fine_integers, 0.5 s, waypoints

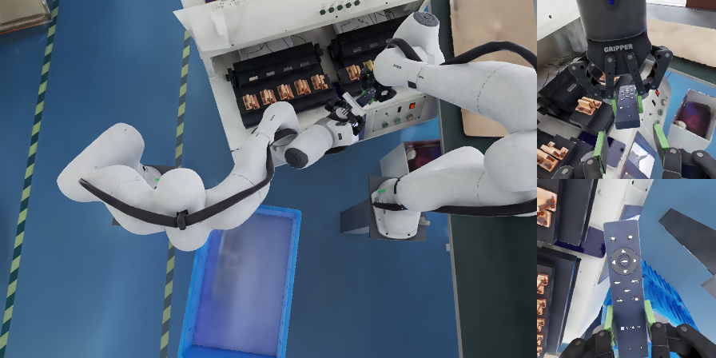R 318 -322 167, -18 16 -97, -67 -74 1, 35. L 262 -273 203, 67 -60 -43, -67 -74 0, 56. Camera -217 3 1258, 20 0 -98, 5 -100 1
31775,-32213,16739,-28386,10896,3487,3547,26234,-27260,20262,22196,-8576,13936,5640

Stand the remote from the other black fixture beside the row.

31667,-32166,16904,-28376,10841,3497,1499,28960,-29818,18434,22205,-8591,13934,5573
